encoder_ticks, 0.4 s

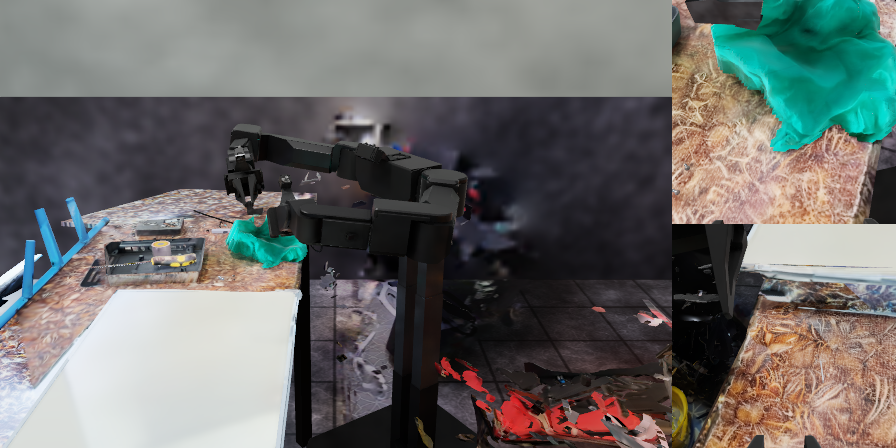R joints -99 45 91 -104 -105 9 29, 569 -32 194, 29 87 -39, 93 -36 -12, 14. L joints 94 -44 -88 78 101 -67 -41, 547 104 164, -16 -85 -50, -98 20 -3, 48. Torso joints 16. Base. Camera 1241 1410 709, -51 -79 -34, -84 55 0
918,2561,3079,864,851,2149,2374,14,3118,1551,1050,2938,3198,1287,1583,48,16,0,0,2048

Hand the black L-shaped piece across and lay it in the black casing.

871,2496,3134,985,792,2017,2533,9,3201,1640,935,2830,3200,1227,1419,40,16,0,0,2047
